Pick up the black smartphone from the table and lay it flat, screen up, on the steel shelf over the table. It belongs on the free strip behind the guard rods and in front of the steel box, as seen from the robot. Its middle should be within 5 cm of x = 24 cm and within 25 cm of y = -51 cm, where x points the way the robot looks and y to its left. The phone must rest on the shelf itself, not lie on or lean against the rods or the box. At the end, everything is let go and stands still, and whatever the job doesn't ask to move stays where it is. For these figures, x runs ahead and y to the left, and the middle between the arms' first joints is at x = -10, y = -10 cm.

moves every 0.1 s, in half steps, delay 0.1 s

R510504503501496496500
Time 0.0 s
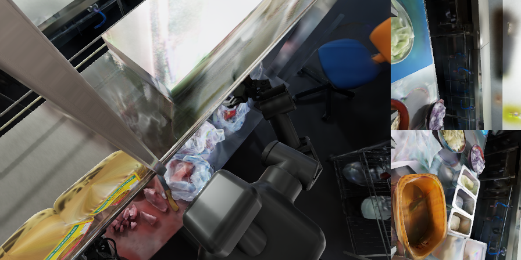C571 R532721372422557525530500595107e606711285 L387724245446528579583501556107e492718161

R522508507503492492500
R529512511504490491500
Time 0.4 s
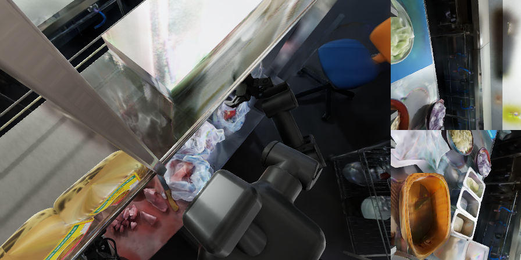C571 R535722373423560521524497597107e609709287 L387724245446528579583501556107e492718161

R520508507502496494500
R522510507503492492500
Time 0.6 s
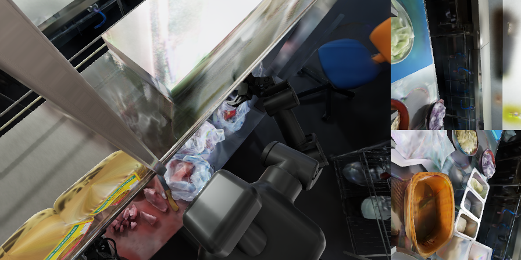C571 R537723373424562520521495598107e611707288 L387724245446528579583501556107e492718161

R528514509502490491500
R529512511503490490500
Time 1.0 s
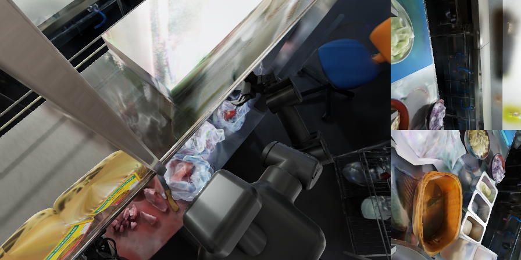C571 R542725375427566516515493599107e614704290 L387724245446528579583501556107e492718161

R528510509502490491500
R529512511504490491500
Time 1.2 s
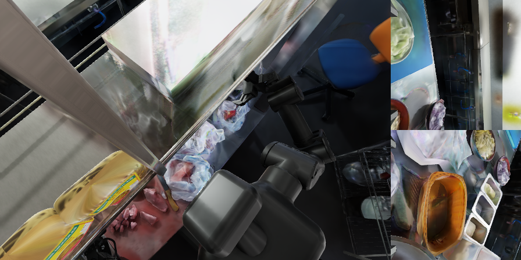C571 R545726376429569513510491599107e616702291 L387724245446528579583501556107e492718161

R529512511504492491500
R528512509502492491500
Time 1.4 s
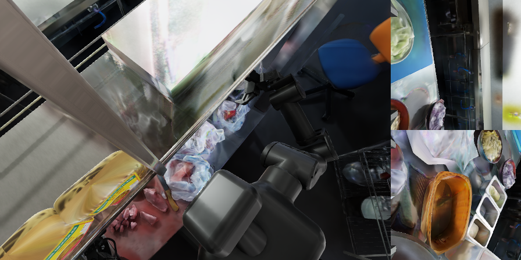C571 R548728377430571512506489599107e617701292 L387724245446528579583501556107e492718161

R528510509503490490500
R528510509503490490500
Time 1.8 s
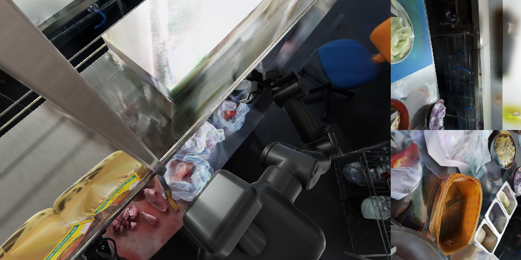C571 R553730378434575508498488599107e620697295 L387724245446528579583501556107e492718161

R527512510502490491500
R530510510504490491500
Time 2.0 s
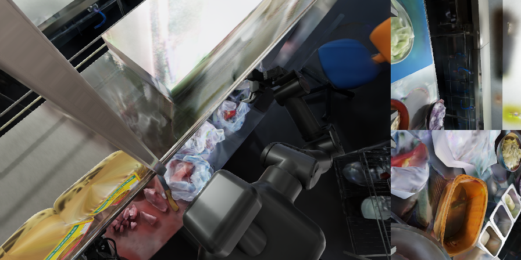C571 R556731379436577506494487599107e621696296 L387724245446528579583501556107e492718161

R530512510504490491500
R527510507502492491500
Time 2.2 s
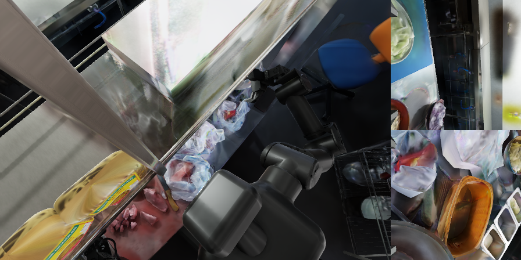C571 R558732380438578506491486599107e621695297 L387724245446528579583501556107e492718161

R526510509502492491500
R527510510503490490500
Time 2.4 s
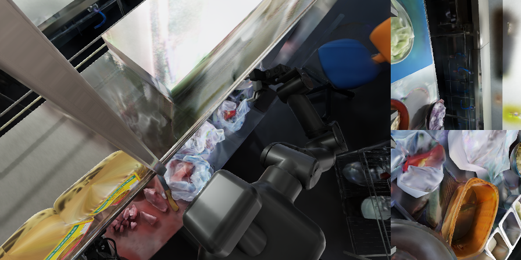C571 R561733381441580504486485598107e622693298 L387724245446528579583501556107e492718161

R530512510503490490500
R528512509502490491500
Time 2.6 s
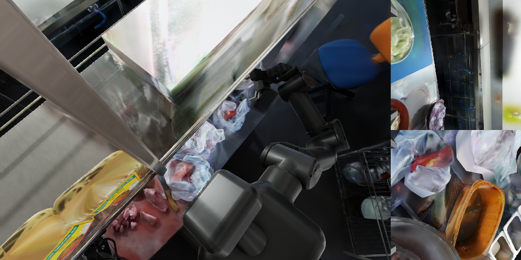C571 R564734382444583503482485597107e623691300 L387724245446528579583501556107e492718161

R528512509502490491500
R526510509503492492500
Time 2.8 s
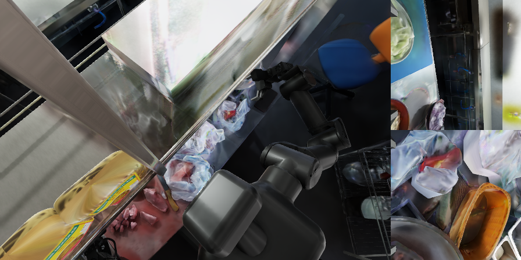C571 R566735383445584501479485597107e623690300 L387724245446528579583501556107e492718161

R526510509502492491500
R527512507503490490500
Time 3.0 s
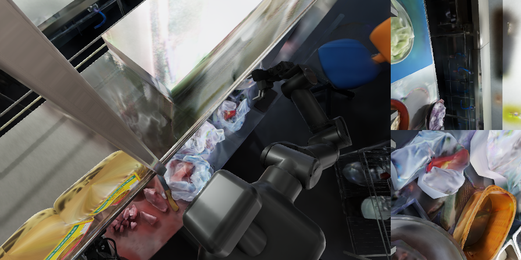C571 R569736384448586500475484596107e624689302 L387724245446528579583501556107e492718161

R527512507503490490500
R528514509502490491500
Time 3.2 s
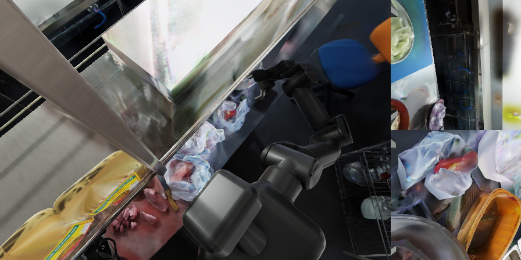C571 R572737385451587500471484594107e624687303 L387724245446528579583501556107e492718161

R528512509502490491500
R527510507502492491500
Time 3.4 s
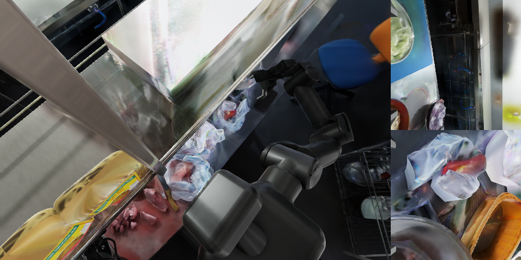C571 R574738386454589498467484593107e624686305 L387724245446528579583501556107e492718161

R525512506502490491500e506478515
R527514507503490490500e505476516
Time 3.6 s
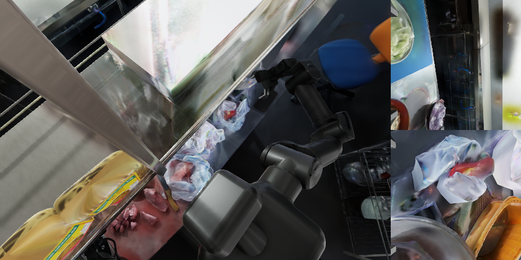C571 R577739387456590498463484591107e625684306 L387724245446528579583501556107e492718161

R527514507503490490500
R527514507503490490500
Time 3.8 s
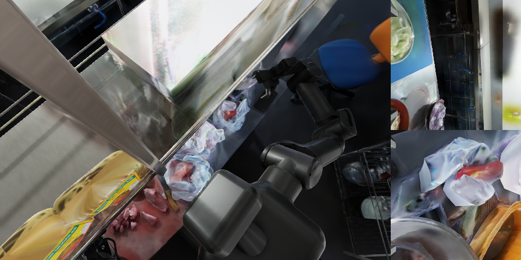C571 R579740387460592497459485590107e625682308 L387724245446528579583501556107e492718161

R527514507503490490500
R522512507502492491500
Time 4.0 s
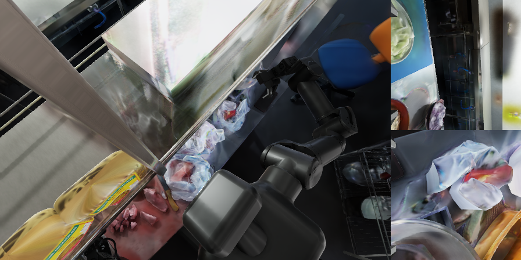C571 R582742388463593497455485588107e625681309 L387724245446528579583501556107e492718161

R522514507502492491500
R524516508503490492500
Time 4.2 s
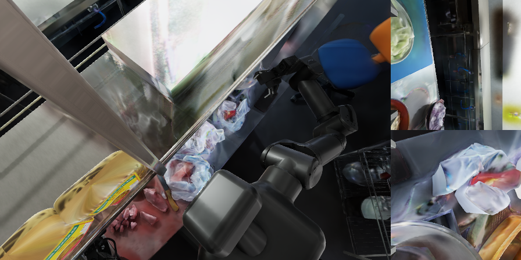C571 R584743389466594497452486587107e625680311 L387724245446528579583501556107e492718161

R526516509503490492500
R526516509502490491500
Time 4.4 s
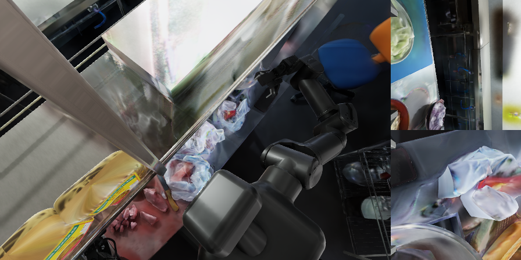C571 R587745390469595496448486584107e624679312 L387724245446528579583501556107e492718161

R524514508503488490500
R520512507502490491500
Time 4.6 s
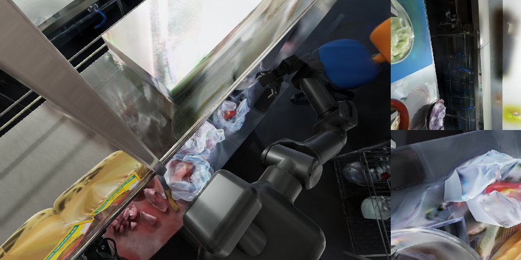C571 R589746390473596496444487582107e624677314 L387724245446528579583501556107e492718161

R520514507502492491500
R523516509503492492500
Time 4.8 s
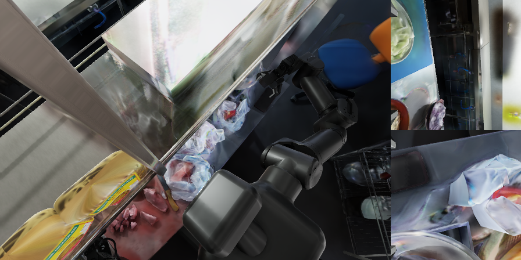C571 R591748391476597496441489580107e623676316 L387724245446528579583501556107e492718161

R524516508503490492500
R524518508503490490500
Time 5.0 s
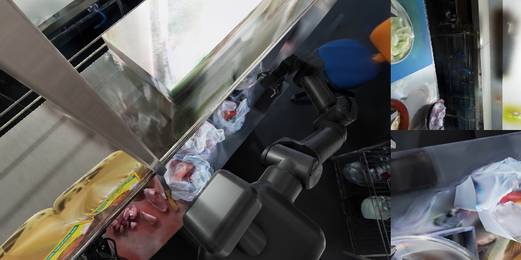C571 R594750392478598496438489578107e623675317 L387724245446528579583501556107e492718161

R521516508503490490500
R518514506502490491500
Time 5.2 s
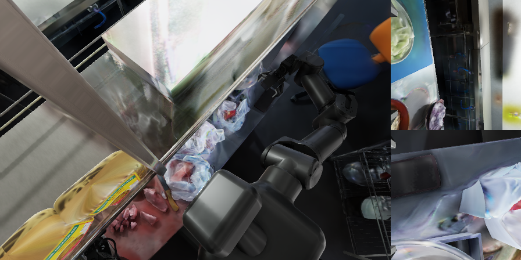C571 R596751393482598497435491575107e622674319 L387724245446528579583501556107e492718161

R518514506502490491500
R517516508503492492500
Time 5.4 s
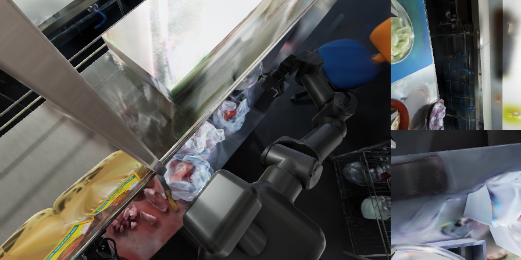C571 R598753393485599497432492573107e621673320 L387724245446528579583501556107e492718161

R517514508502492494500
R516514505500492493500
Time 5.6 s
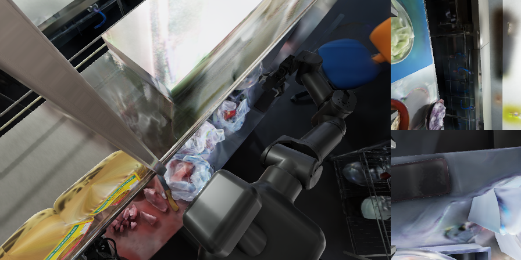C571 R600755394487599497430493571107e620672322 L387724245446528579583501556107e492718161

R515512506502492494500
R512510504502494494500
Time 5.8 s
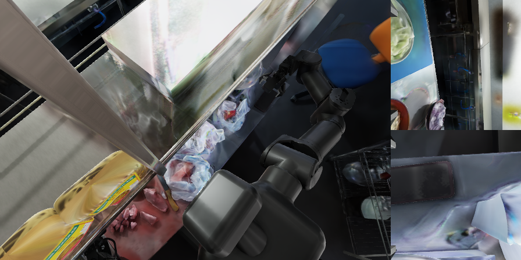C571 R601756394490599498427494569107e619672323 L387724245446528579583501556107e492718161

R512510504502496494500
R511508506501494496500
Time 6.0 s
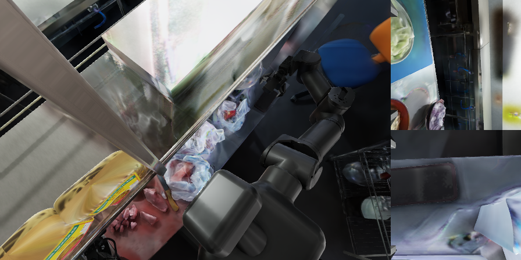C571 R602757395492600498426495568107e618672324 L387724245446528579583501556107e492718161

R508506503
R506504505502498497500
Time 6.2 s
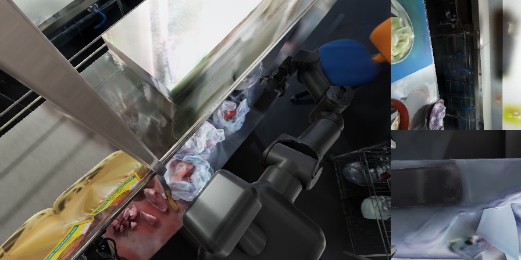C571 R603758395493600498425496566107e617671325 L387724245446528579583501556107e492718161

R506506502502496497500
R506506502501496496500
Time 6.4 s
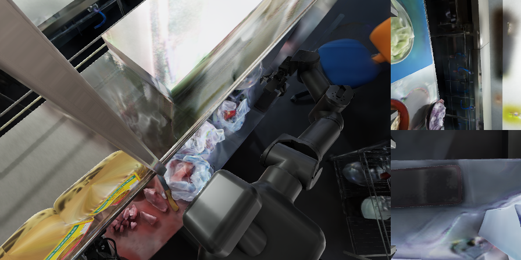C571 R604759395494600499424496565107e617671325 L387724245446528579583501556107e492718161

R508506503
R506506505501496498500
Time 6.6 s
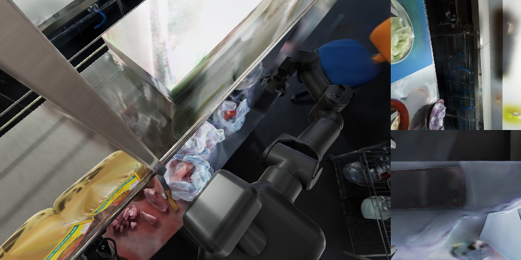C571 R605759396496600499424497565107e616671326 L387724245446528579583501556107e492718161

R506506502502496497500
R506506502501496496500
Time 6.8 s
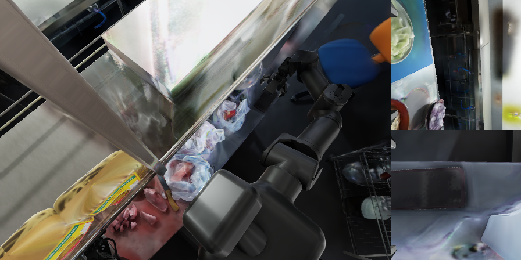C571 R605760396497600499423498564107e616671326 L387724245446528579583501556107e492718161

R506506502
R506506505501496498500
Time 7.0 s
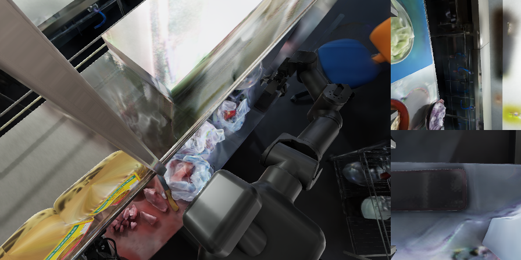C571 R606761396498600499422499563107e615671327 L387724245446528579583501556107e492718161

R506504505502496497500
R506504502501496496500
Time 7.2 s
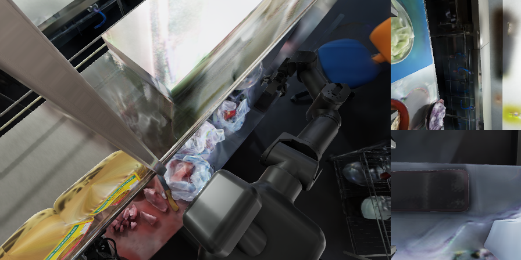C571 R607761396499600500421499561107e615671327 L387724245446528579583501556107e492718161

R505504504
R502502501
